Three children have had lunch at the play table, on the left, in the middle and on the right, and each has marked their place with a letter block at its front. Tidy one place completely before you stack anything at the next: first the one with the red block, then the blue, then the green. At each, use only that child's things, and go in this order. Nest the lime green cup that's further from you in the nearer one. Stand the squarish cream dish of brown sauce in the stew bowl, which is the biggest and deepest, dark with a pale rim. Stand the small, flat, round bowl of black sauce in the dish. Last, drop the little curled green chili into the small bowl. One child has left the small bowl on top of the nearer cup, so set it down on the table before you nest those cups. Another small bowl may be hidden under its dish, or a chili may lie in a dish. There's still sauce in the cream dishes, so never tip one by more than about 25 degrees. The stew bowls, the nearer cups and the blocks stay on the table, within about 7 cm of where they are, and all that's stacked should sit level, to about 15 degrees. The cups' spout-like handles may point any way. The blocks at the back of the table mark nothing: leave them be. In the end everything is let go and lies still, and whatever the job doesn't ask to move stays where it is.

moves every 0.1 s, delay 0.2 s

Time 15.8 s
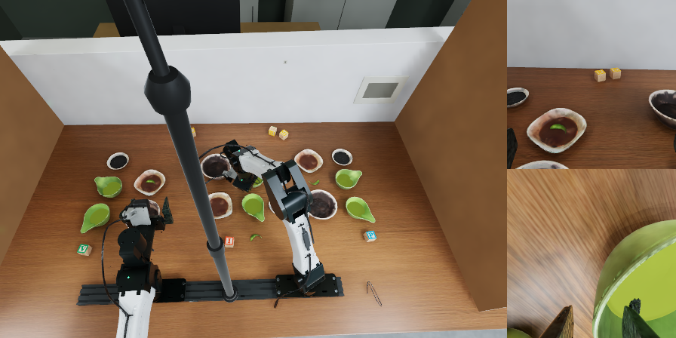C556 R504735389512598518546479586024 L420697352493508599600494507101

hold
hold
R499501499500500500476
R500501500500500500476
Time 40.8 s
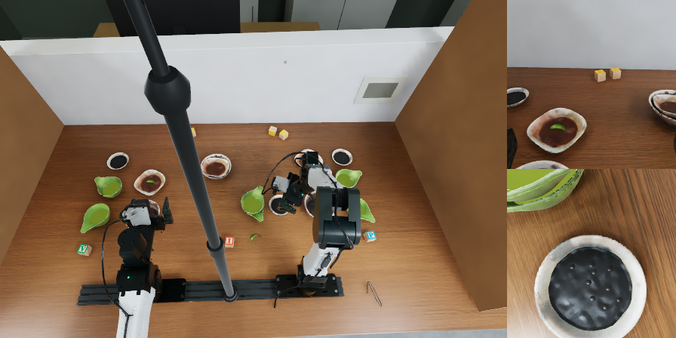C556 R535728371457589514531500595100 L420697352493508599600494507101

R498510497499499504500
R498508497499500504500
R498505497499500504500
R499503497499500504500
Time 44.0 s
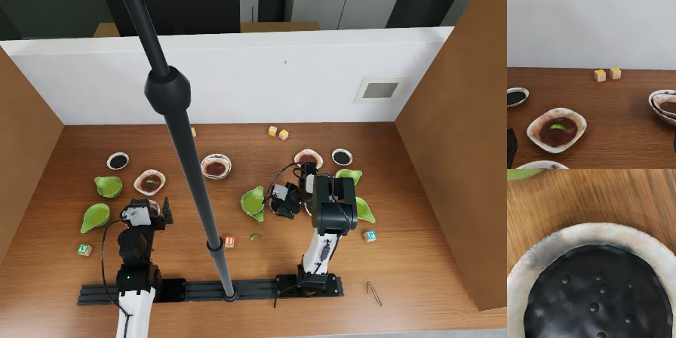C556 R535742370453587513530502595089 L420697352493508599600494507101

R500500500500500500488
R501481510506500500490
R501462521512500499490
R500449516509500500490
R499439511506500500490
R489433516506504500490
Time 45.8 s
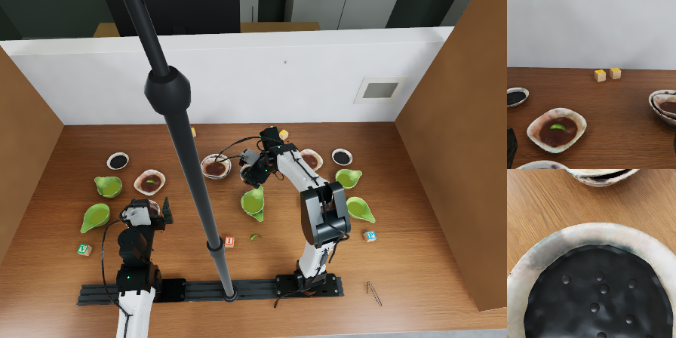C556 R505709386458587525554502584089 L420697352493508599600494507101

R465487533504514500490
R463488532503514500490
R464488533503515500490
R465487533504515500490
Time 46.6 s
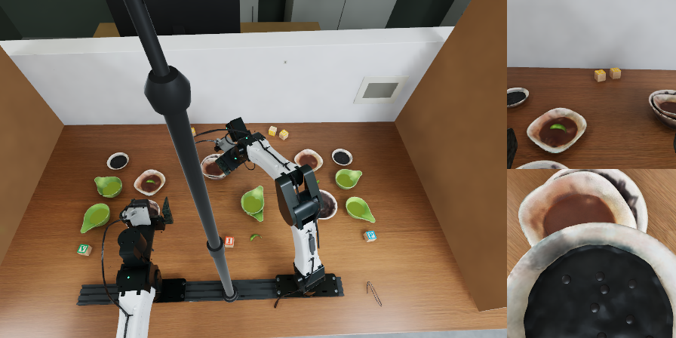C556 R482711401463587532570503572089 L420697352493508599600494507101

R477511524504515500490
R481512522504514500490
R485506520504512500490
R488501518505510500490
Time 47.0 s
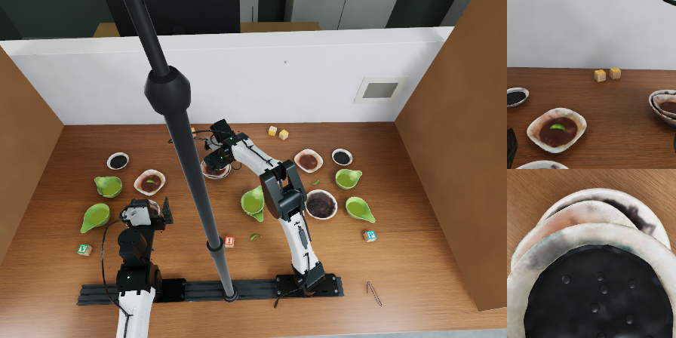C556 R473719406467588534577504563089 L420697352493508599600494507101

R490498516506509500490
R492496515506507500490
R493496513506506500490
R494493513506505500490
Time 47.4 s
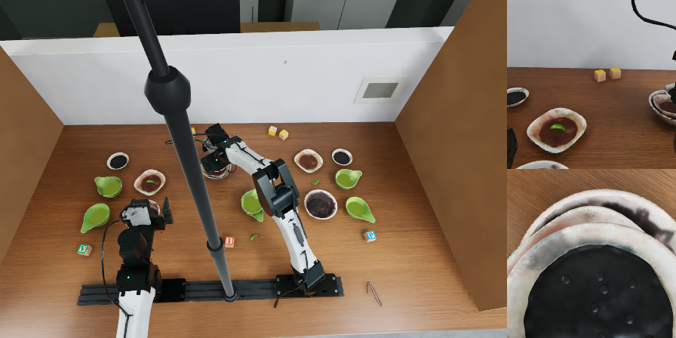C556 R470726408471589535582504557089 L420697352493508599600494507101

R495493511505504500490
R496494509505503499490
R497495509505503499490
R497496508505503499490
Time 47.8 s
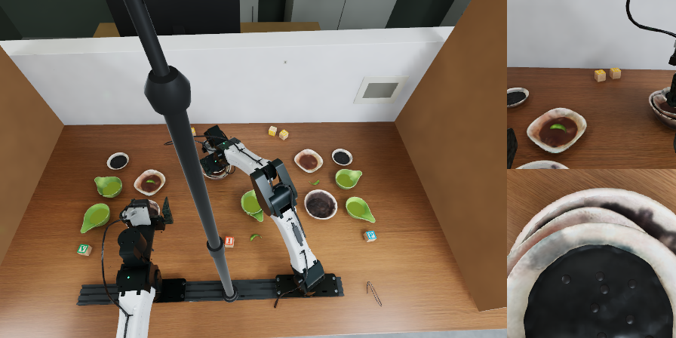C556 R469728408472589536583505555089 L420697352493508599600494507101

R498495507504503499490
R499496505504502499490
R499496505504502498490
R500496504503502498490
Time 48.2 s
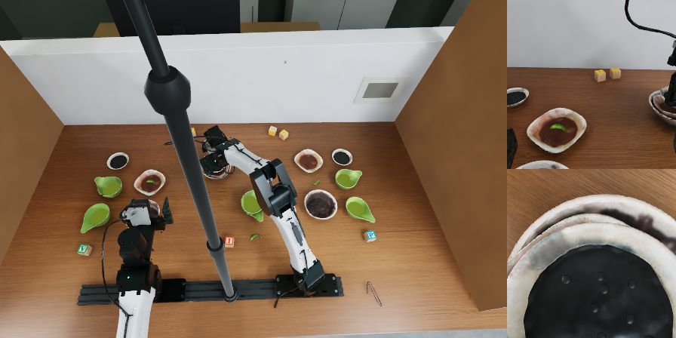C556 R469728409471588537583505555089 L420697352493508599600494507101

R500497504503502498490
R500496504503502498490
R500496503503502498490
R500497503
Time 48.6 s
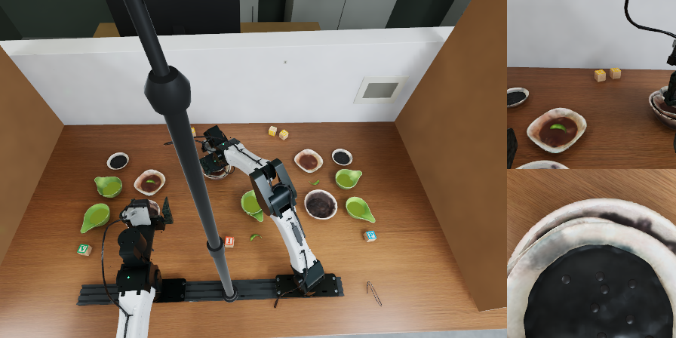C556 R469728410471588538584504555089 L420697352493508599600494507101

R499497503
R500497503
R499497503
R499497502
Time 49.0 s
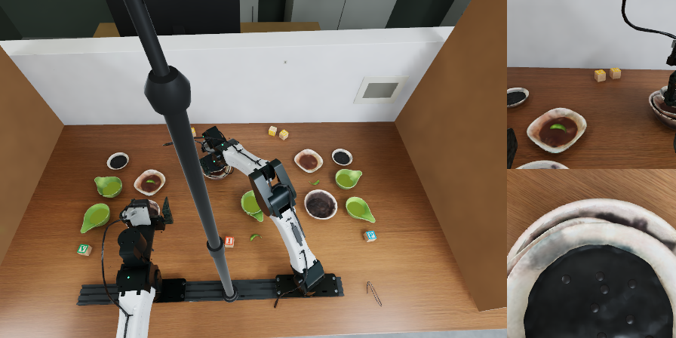C556 R469728410474588540584501554089 L420697352493508599600494507101

R498497502
R498497502
R498497502
R499497501
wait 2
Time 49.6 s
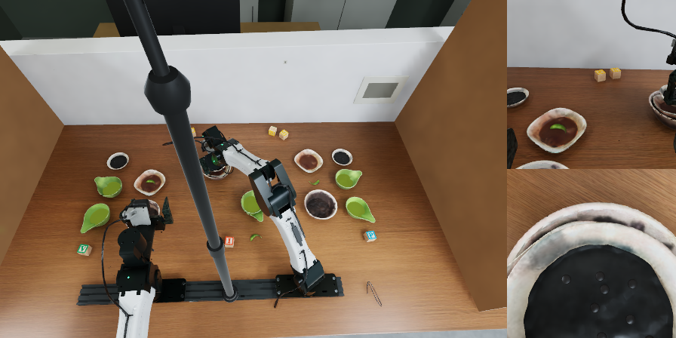C556 R469728410474588540585501553089 L420697352493508599600494507101

hold
R501503501
R502506501
R504509501
R506513499
R508517498497500499490
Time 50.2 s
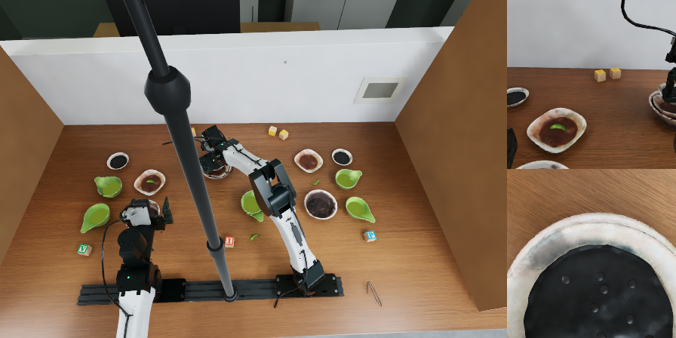C556 R468727411472586542585501553089 L420697352493508599600494507101

R509521497496500498490
R509520495496499498490
R509519494496499498490
R509516494496499498490
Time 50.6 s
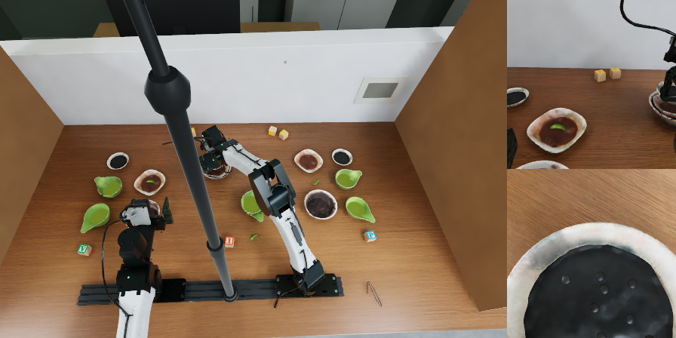C556 R467728412472586543585501553089 L420697352493508599600494507101

R510514495496500498490
R510514495496500498490
R510514495496500498490
R508511496497500498490
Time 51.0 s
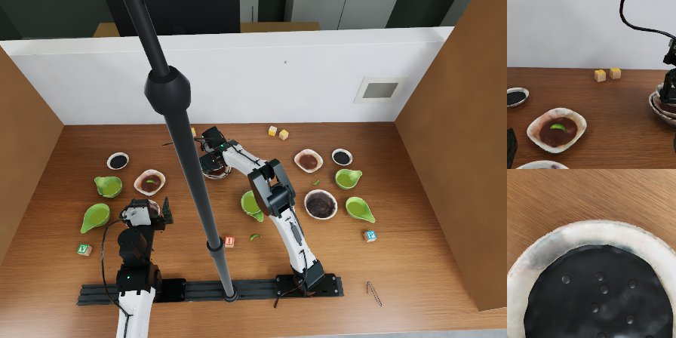C556 R468729412472586543585501553089 L420697352493508599600494507101

R504507496
R501504497
R499502498
hold
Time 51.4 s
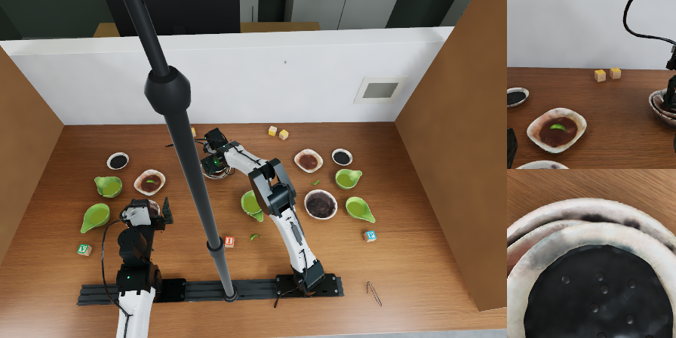C556 R470732411474587541585501553089 L420697352493508599600494507101

hold
R499500499500499500514
R499499499500499500506
hold
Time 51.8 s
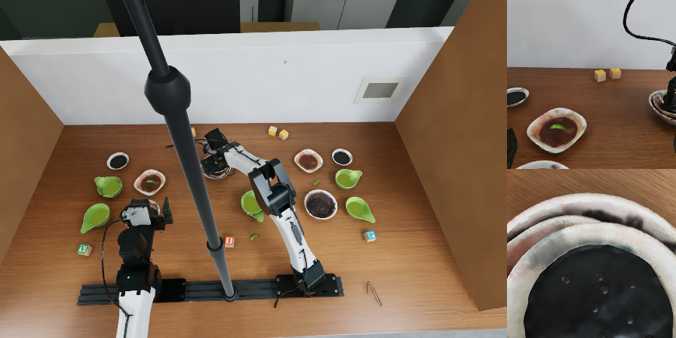C556 R470732411474588540585501553090 L420697352493508599600494507101

hold
hold
hold
hold
